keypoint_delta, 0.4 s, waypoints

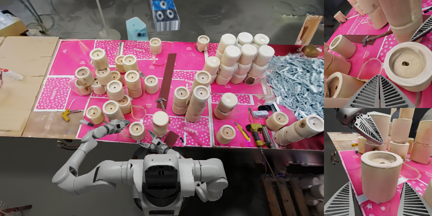R -138 1439 505, -73 36 58, 60 -6 79, 118. L -264 1365 603, 47 69 55, 28 48 -83, 0. Camera 1525, 0 88 47, 100 0 0

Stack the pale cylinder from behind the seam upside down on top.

R494502509496497498507511502 L488504507502499500504498500
